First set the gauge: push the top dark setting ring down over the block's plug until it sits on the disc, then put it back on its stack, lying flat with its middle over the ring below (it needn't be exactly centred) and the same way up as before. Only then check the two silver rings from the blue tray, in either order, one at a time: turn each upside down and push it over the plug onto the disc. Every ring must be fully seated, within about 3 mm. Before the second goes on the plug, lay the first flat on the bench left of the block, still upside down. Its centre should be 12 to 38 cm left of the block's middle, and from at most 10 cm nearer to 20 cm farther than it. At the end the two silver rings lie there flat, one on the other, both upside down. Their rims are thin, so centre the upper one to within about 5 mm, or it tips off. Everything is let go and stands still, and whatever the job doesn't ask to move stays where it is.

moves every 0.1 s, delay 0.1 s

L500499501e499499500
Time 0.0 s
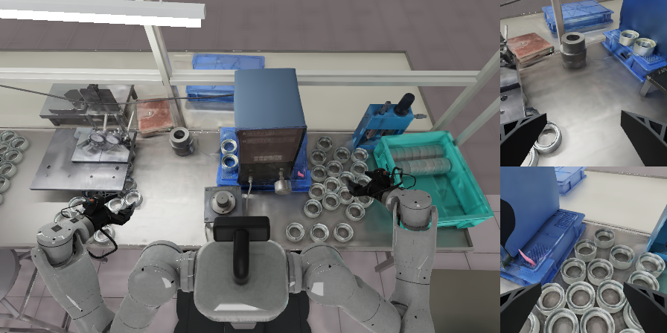C559 R598738381468558575593503537080e605726261 L396735358533557575591502459081e407740251

L500498503e496498501
L500496507501502500500e492495502
L501494511501503499500e487492503
L501493514501503499500e484489504
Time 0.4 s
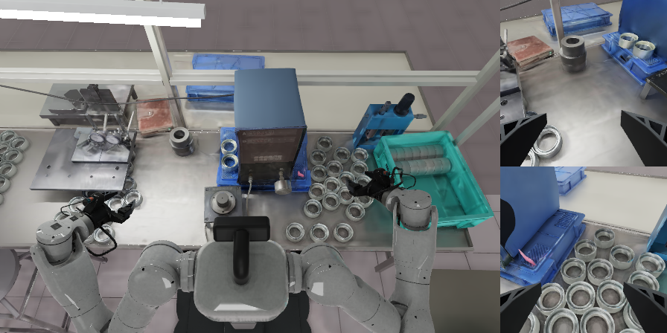C559 R598738381468558575593503537080e605726261 L397733360535556576590502457081e404739252

L501491517501504499500e481487506
L502490520501504498500e478484508
L503489523501504498500e476481509
L504489525500504498500e474478512
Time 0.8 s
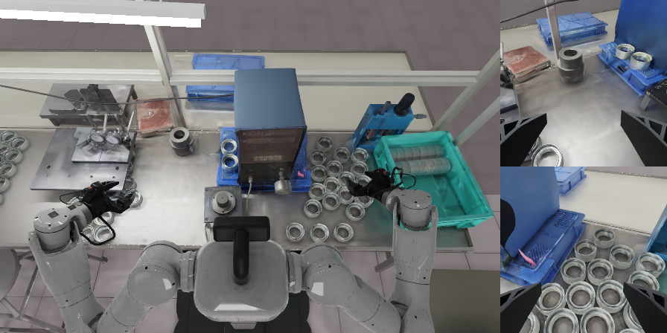C559 R598738381468558575593503537080e605726261 L398728368540553575588500453081e396733256

L504489528500504497500e473476515
L506490531499504496500e472473518
L507492533498503496500e473471521
L508493535497502496500e474469524
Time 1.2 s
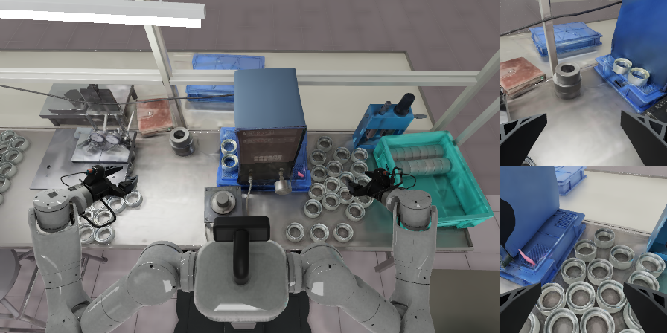C559 R598738381468558575593503537080e605726261 L400723380546550573586495449081e386723262

L509496536495501496500e475467528
L510499538494501496500e477465531
L510502539493500496500e480464534
L510506540491498497500e484464537
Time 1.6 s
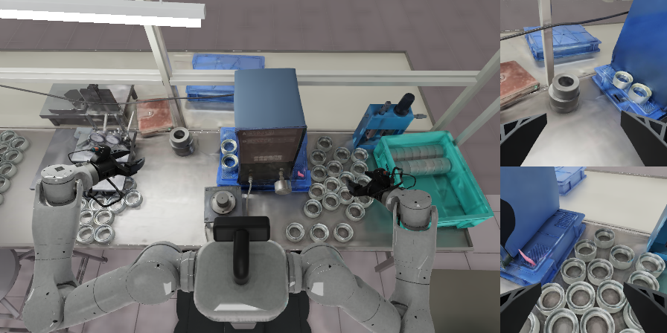C559 R598738381468558575593503537080e605726261 L404721396550551570585485449081e377710274

L511510540490497498500e488464540
L511514539489496498500e492464541
L511517538489494499500e496465543
L511522537488494501500e501467545
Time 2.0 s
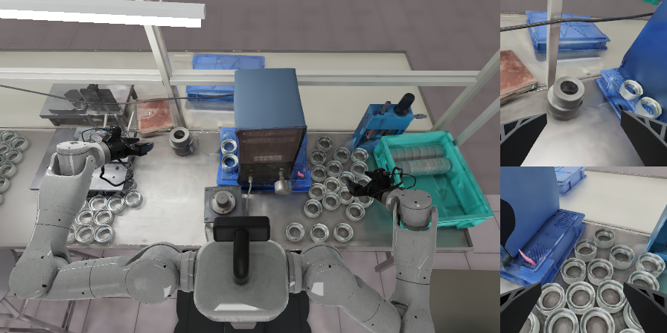C559 R598738381468558575593503537080e605726261 L408724412548558566587475458081e373695290

L512527534487494502500e505469547
L510524532487492503500e509470546
L510522530488492504500e513472545
L510526526488492506500e517475545
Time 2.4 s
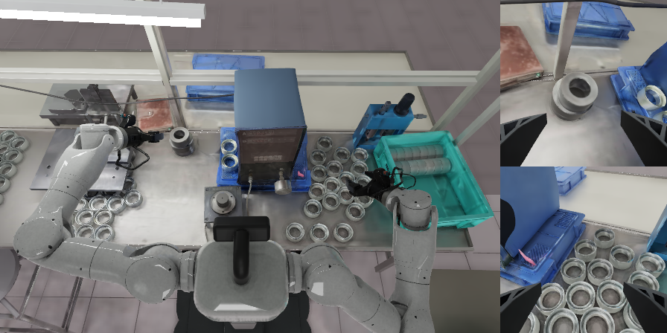C559 R598738381468558575593503537080e605726261 L413734426539570559592470474081e376683308

L509528522487492507500e520478543
L511526519488493507500e523481542
L510526515489493508500e524484538
L509524513490493508500e526487535
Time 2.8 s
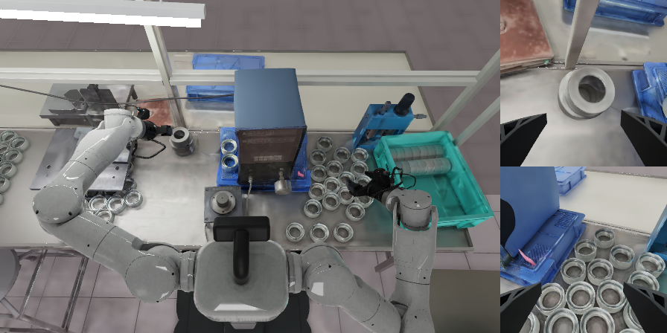C559 R598738381468558575593503537080e605726261 L416744435525583550597476491081e385674325

L510521511490493508500e527489533
L510518508491494508500e527491530
L511516506492495507500e526493526
L509514505493495507500e525495523
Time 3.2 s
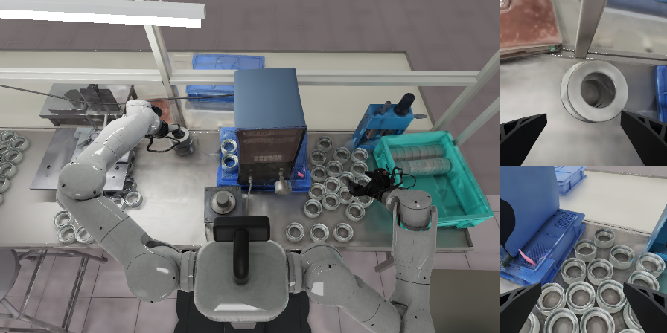C559 R598738381468558575593503537080e605726261 L420752438511591540599486504081e395670337

L509512504494496507500e523496520
L509510502495497506500e521497516
L507508502496497505500e517498513
L505506501497498504500e514499510
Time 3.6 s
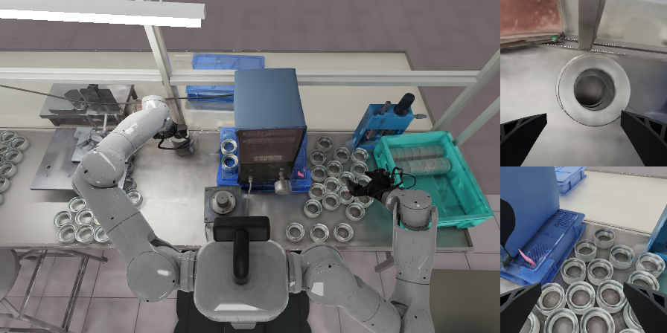C559 R598738381468558575593503537080e605726261 L424756439500594533599496511081e404668345

L505504501498499503500e510499507
L503503500e506500504
L501502500e503500502
hold
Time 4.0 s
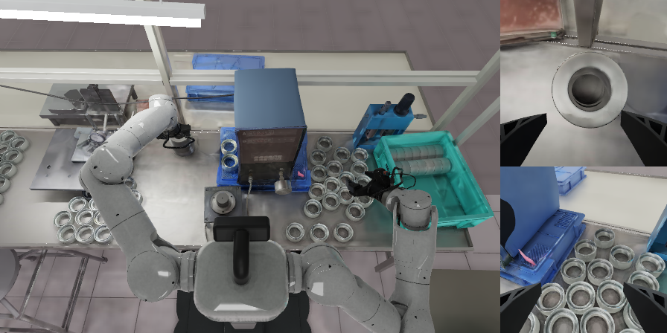C559 R598738381468558575593503537080e605726261 L425758440497595531599499512081e408668347

hold
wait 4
L504503501
L507506502
L505508502
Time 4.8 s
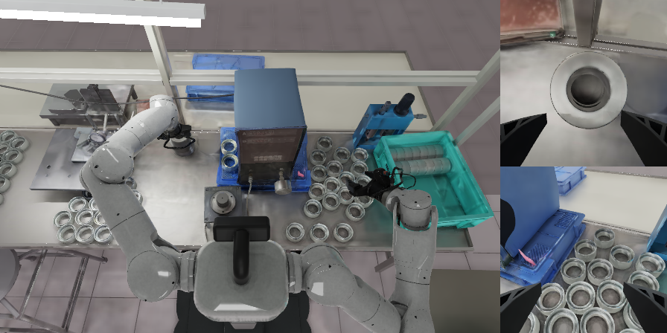C559 R598738381468558575593503537080e605726261 L426758440497595531599499512081e409668348

L501508502
L499508503
L499509505
L499508506
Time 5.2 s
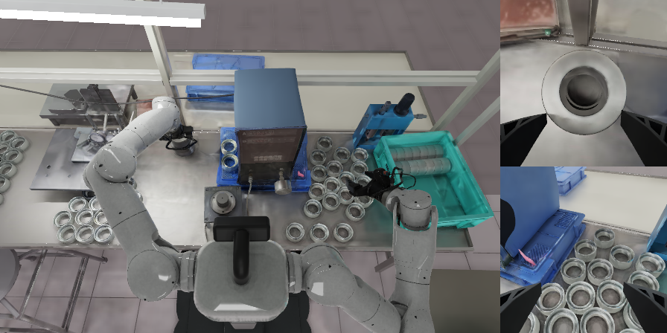C559 R598738381468558575593503537080e605726261 L427761441497595531599499513081e410670349

L499507506
L499506506
L499507505
L499508503
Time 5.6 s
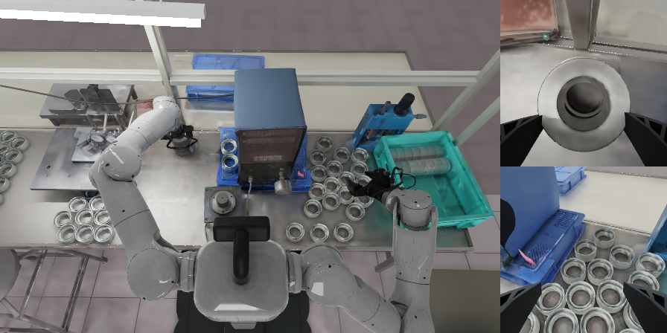C559 R598738381468558575593503537080e605726261 L427764444497595531599499513081e412672351

L499508502
L499508502
L499509502
L499509502
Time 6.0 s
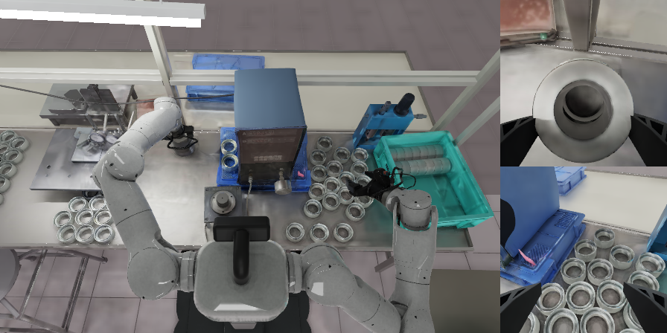C559 R598738381468558575593503537080e605726261 L427766445497595531599499512082e413674352

L499509502
L499506501500500501476
L499504499499500501475
L499504499499500501476
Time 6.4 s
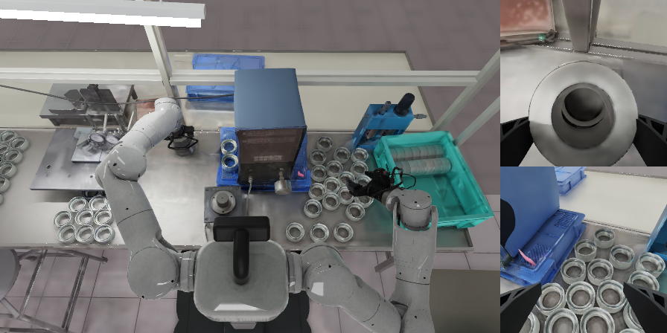C559 R598738381468558575593503537080e605726261 L426768446497595531599499513083e414676353

L499503499
L499503498
L499503498
L499502498
L499500498
L499497498
L499492497
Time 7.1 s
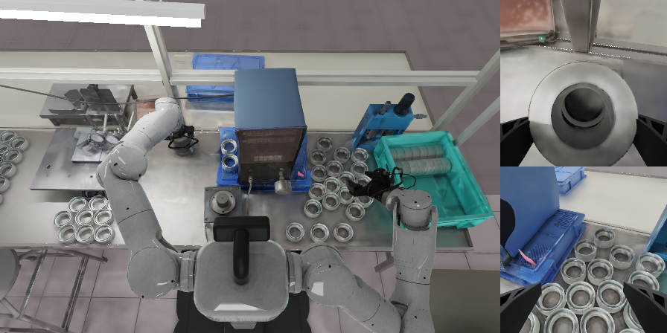C559 R598738381468558575593503537080e605726261 L427768446496595531599500513083e414675353

L499486497
L500478495
L501470494
L504467488503499499490
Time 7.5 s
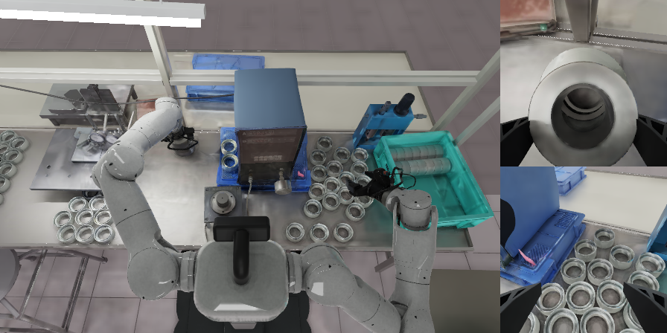C559 R598738381468558575593503537080e605726261 L427765441496596528599501512083e412672351

L507467482503499499490
L510468477
L512467476
L512469479
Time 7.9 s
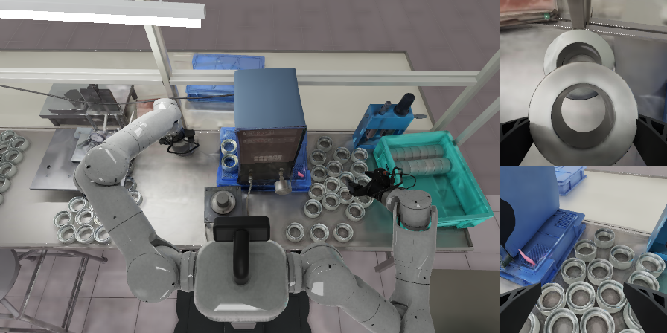C559 R598738381468558575593503537080e605726261 L430756431496596528599500513083e406664344

L511472483
L505480494
L501488503
L499492506
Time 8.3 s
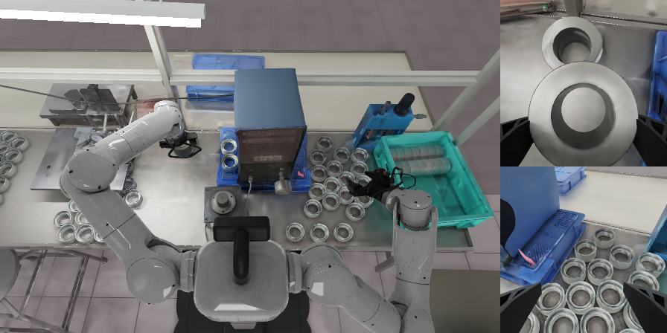C559 R598738381468558575593503537080e605726261 L434750423497596528599500512083e403658338

L499492506
L499492505e497502499
L499492505e497502499
L500495504
L500497502
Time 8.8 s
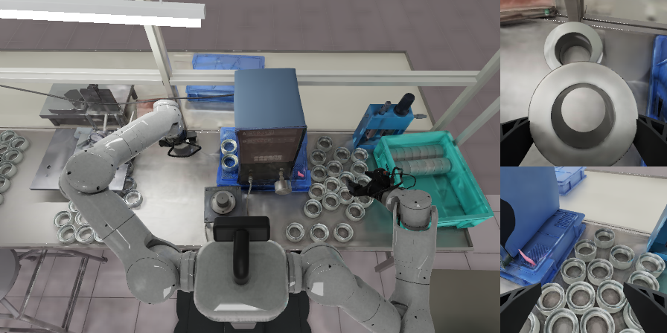C559 R598738381468558575593503537080e605726261 L433749424496595530599500513083e402659338

L500498502
L500498501
hold
hold
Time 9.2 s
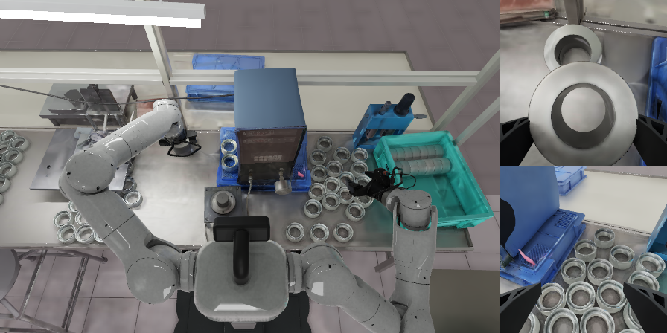C559 R598738381468558575593503537080e605726261 L433748425496595530599500513083e402659338

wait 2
L504500498500502500490e500499499
L515499494501507501490e500496497
L530497487502514500490e500491493
L543495478503520500490e500487490
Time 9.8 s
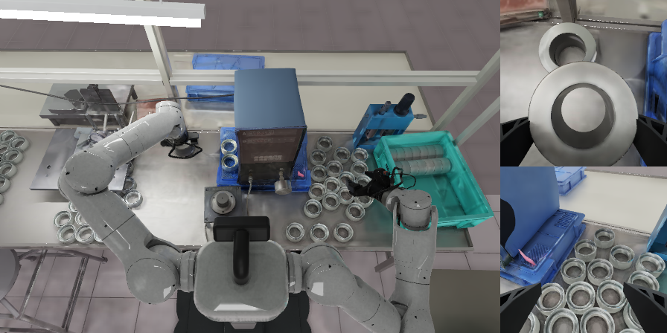C559 R598738381468558575593503537080e605726261 L437748423498595531600500505083e402658337

L549495467503525500490e500484486
L553497456502529500490e500483484
L552499446501530500490e500483483
L548502437500530501490e500483482
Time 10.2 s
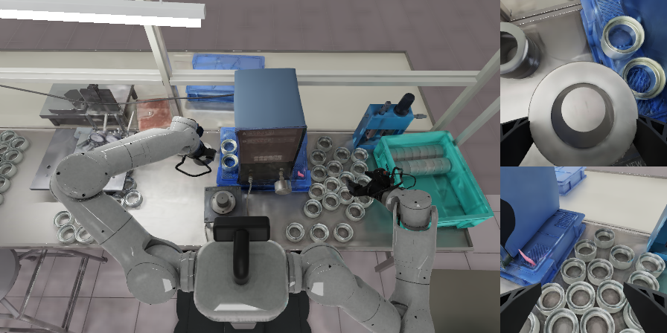C559 R598738381468558575593503537080e605726261 L458747407511594533594501467083e402652332

L541505432499529501490e500485482
L533506433498527501490e500487483
L523506440497522501490e500489485
L514505452497517501490e500492488
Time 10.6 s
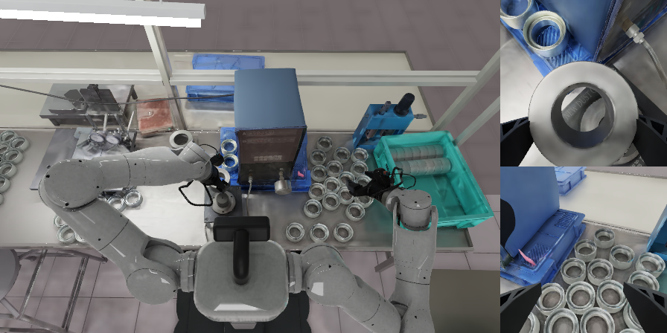C559 R598738381468558575593503537080e605726261 L473749379522595524573501431083e402646325

L506504470498510501490e500495492
L502502488499503500490e499498497
L500501498
hold
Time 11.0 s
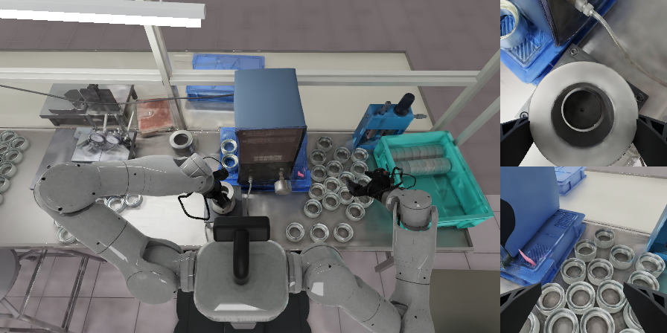C559 R598738381468558575593503537080e605726261 L476750368523595519563500423083e402644322

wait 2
L499504499
L498506499
L498506498
L499505499
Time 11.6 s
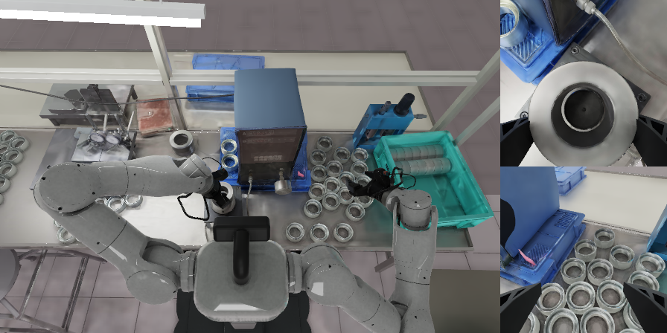C559 R598738381468558575593503537080e605726261 L475751369524595519564500423083e401645323

L500506499
L500506499
L500508499
L500510499
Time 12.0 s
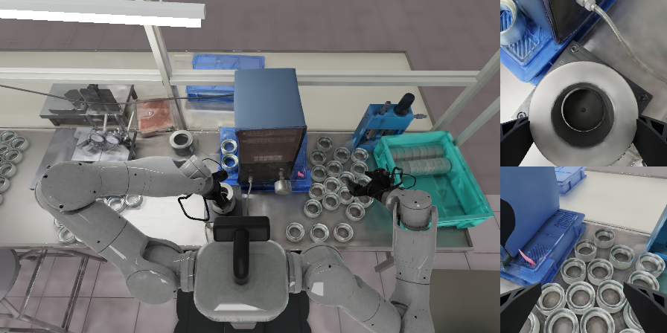C559 R598738381468558575593503537080e605726261 L475753369524595520564500423083e402646324

L499511498
L499511498
L500511499
L500512499
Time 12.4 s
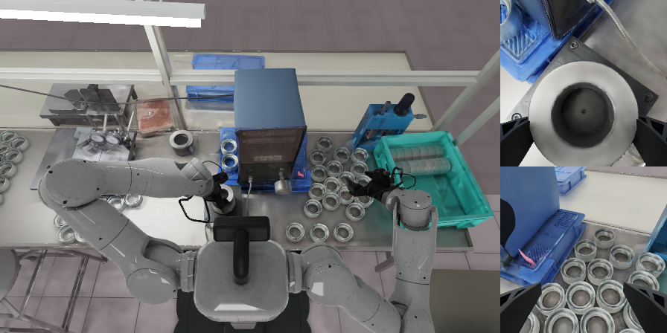C559 R598738381468558575593503537080e605726261 L475757369524595519564500423083e402647326

L500508499
L499506499
L499506500
L499506500
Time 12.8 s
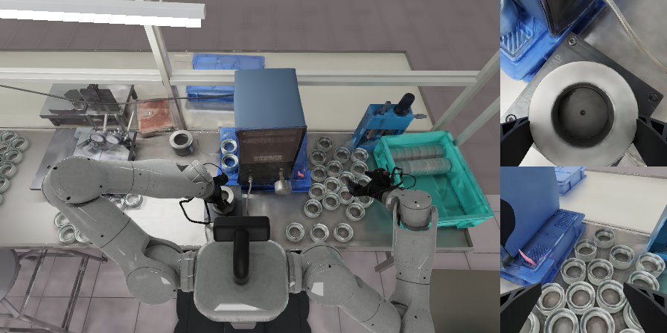C559 R598738381468558575593503537080e605726261 L475759368524595519564499423083e403648328

L500506500
L500505500
L499504499
L499504500
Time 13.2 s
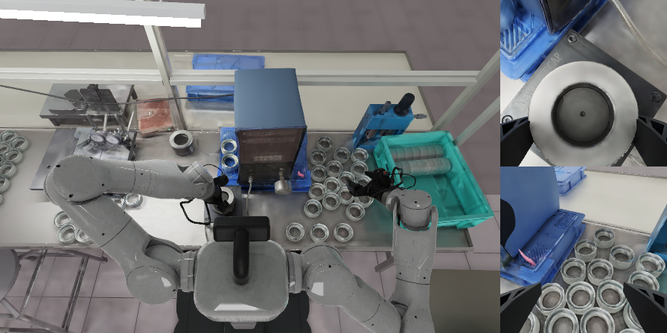C559 R598738381468558575593503537080e605726261 L475761368524595519564499423083e403648329

L500504499
L500504499
L499504499
L499504499
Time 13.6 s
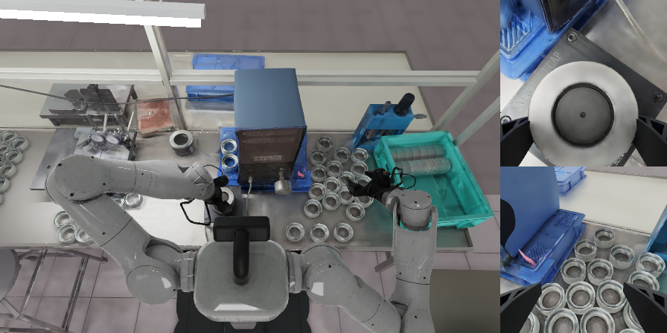C559 R598738381468558575593503537080e605726261 L475762369524595519564499423083e403649330

L500504499
L500504499
L500500500
hold
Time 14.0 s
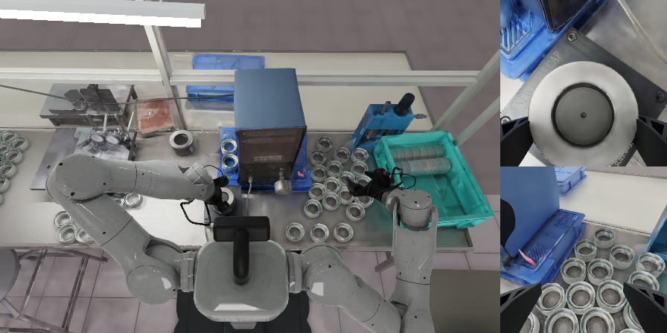C559 R598738381468558575593503537080e605726261 L475763369524595520564500423083e403649330

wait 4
L500499500
L500491500
L500484500
L501473501
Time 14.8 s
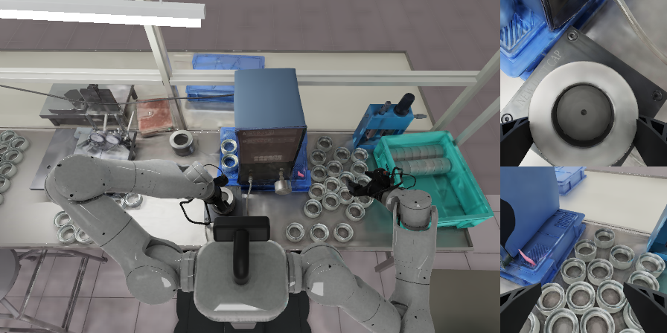C559 R598738381468558575593503537080e605726261 L475761368523595519564499423083e403648329

L501467500
L498470507
L495475512
L489478521
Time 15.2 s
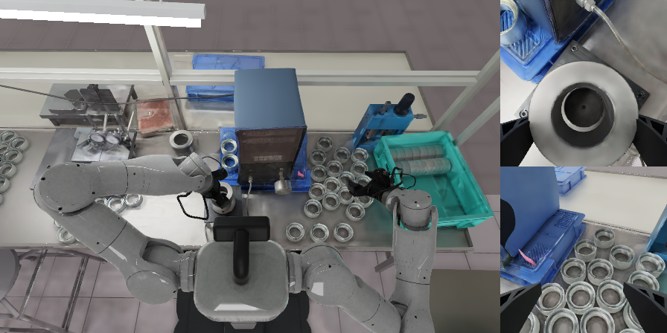C559 R598738381468558575593503537080e605726261 L474750369523596518564499423083e401645322

L486479525
L490488517
L498496506e503495496
L501500498e504494497
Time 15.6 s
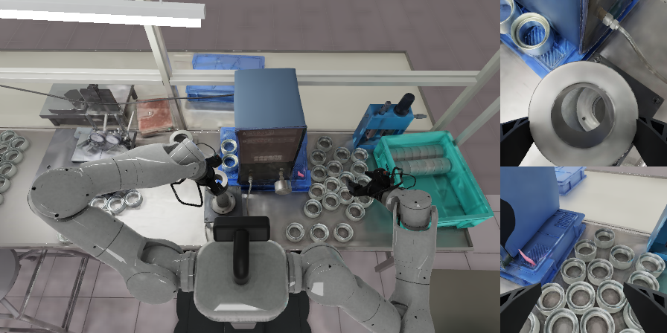C559 R598738381468558575593503537080e605726261 L470744377524595519564500423083e399645320

hold
hold
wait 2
L499500503e500501500
L496501512500496500490e501502504
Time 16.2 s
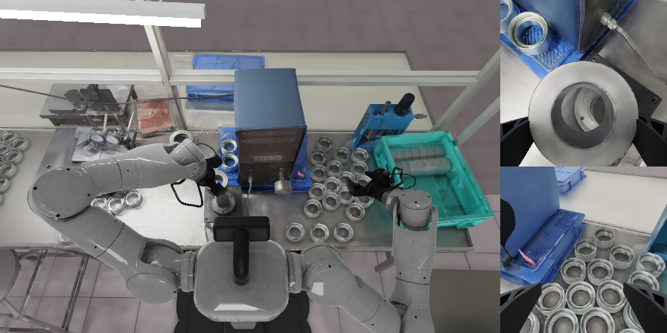C559 R598738381468558575593503537080e605726261 L470743376524595519564499423083e400644320

L492501525500492499490e503503510
L488502537500488499490e505505515
L483505546500485499490e507507520
L478507552500483500490e508509524
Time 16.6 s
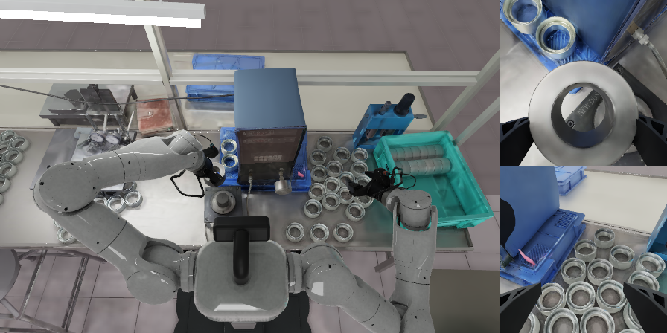C559 R598738381468558575593503537080e605726261 L467744388522595522574498432083e401646324

L474510556499481500490e510512526
L470513557499480500490e511515528
L466516556500479500490e511518529
L464518554500479500490e511521529
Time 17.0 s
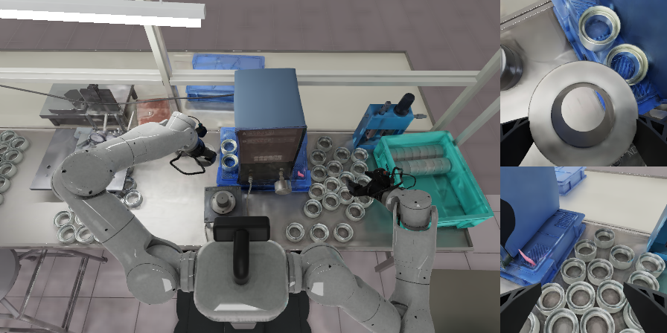C559 R598738381468558575593503537080e605726261 L456748412515595527590498456083e405651334

L463520551499479501490e512523529
L463521546499480501490e513525527
L465522539500481501490e512525524
L467521533500483501490e512525521
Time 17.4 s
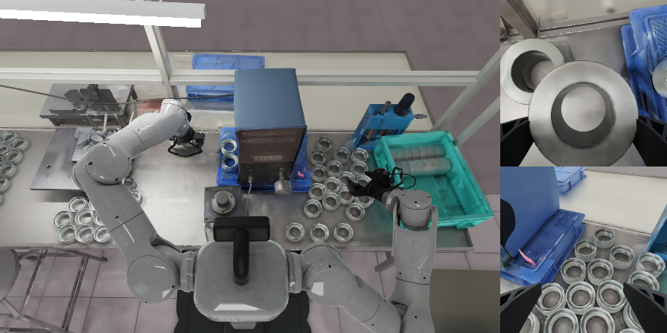C559 R598738381468558575593503537080e605726261 L440755432506595530599498486083e410661345

L471519528500485501490e511524518
L475517523500487501490e510522515
L480514517500490501490e508518512
L486510511500493501490e506513508
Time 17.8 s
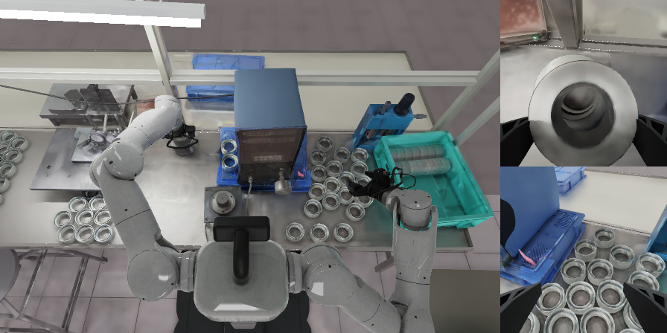C559 R598738381468558575593503537080e605726261 L428763443498595530600499508083e414669351

L493505507500496500490e504507504
L499501504e502503502
L501499502
L501499501
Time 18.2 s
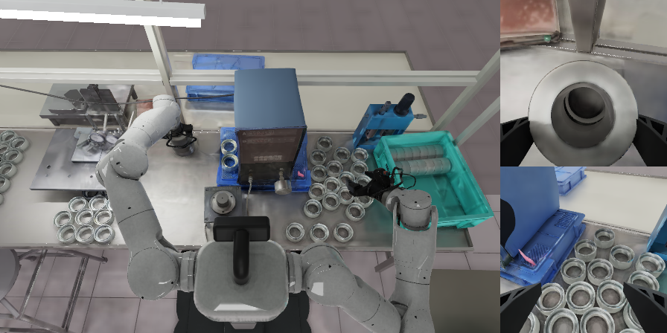C559 R598738381468558575593503537080e605726261 L425765446497595530599499513083e416673353

L500499501
L500498502
L500498502
L500498502
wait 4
L500503499
L500506498
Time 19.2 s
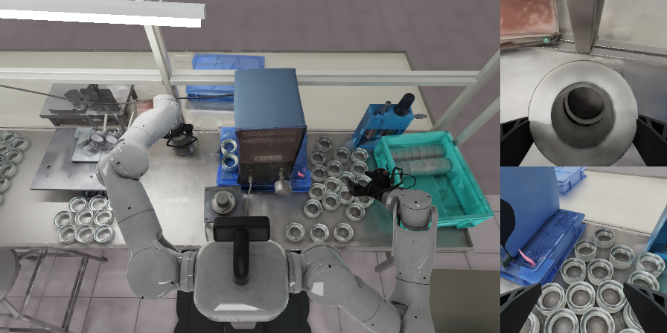C559 R598738381468558575593503537080e605726261 L426765446496595530599500513083e416673353

L500507498
L500506498
L499505499
L499504499
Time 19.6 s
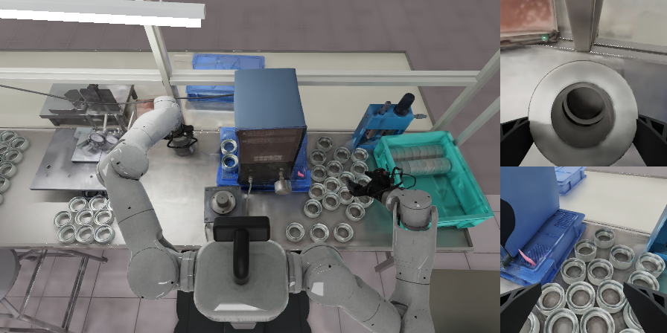C559 R598738381468558575593503537080e605726261 L426766446496595530599500513083e416674353

L499503499500500500509
L499502500
L499502499
L499504498
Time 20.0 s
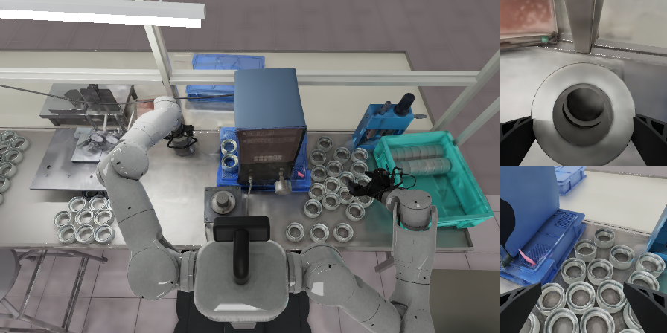C559 R598738381468558575593503537080e605726261 L426766446496595531599500513083e416674353

L500504497
L500501494
L501499492
L501492487
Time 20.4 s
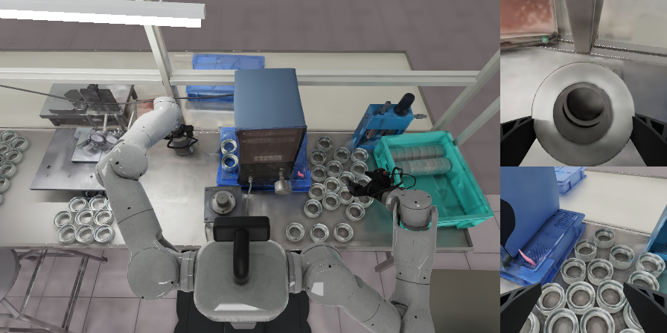C559 R598738381468558575593503537080e605726261 L426766446496595531599500513082e415672353

L502487484
L502482483
L503479481
L501487488
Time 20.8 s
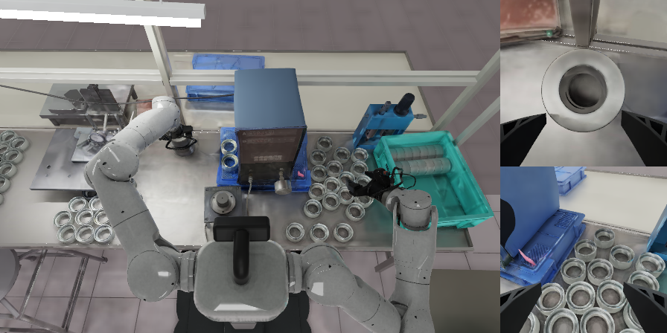C559 R598738381468558575593503537080e605726261 L427759440496595531599500513082e411667349

L500497495
L500504496
L500504496
L500504497
L500504497
L500504497
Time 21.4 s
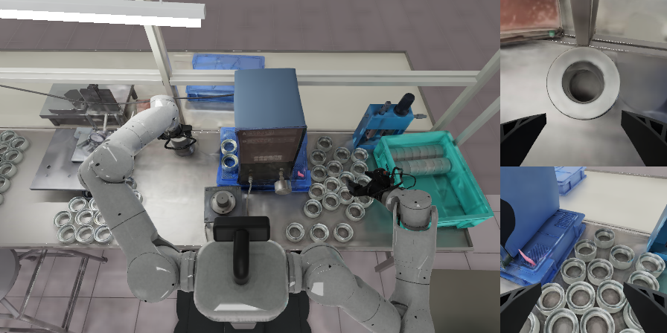C559 R598738381468558575593503537080e605726261 L427757439496595531599499513082e410664347

L500503498
L500502499
hold
hold
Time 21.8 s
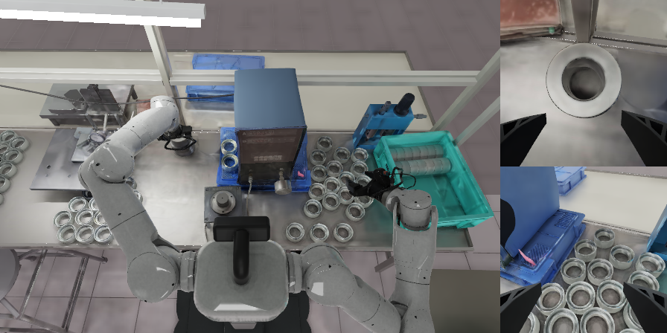C559 R598738381468558575593503537080e605726261 L427757438496595531599500513082e410665347

hold
R493499502500497499500e503496501
R473496506501490497500e510486506
R445496508502481494500e517474512
R417499504502473494500e522463521
